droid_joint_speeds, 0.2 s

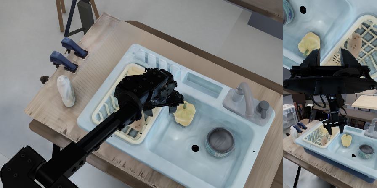R joints -9 0 16 0 65 -43, 324 -54 130, 15 -6 -99, -54 83 -13, 40. Camera 14 -178 840, 40 22 -89, 49 -87 0

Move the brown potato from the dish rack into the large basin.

[0.91, -0.15, 0.50, -0.72, -0.15, 0.87, 0.26]
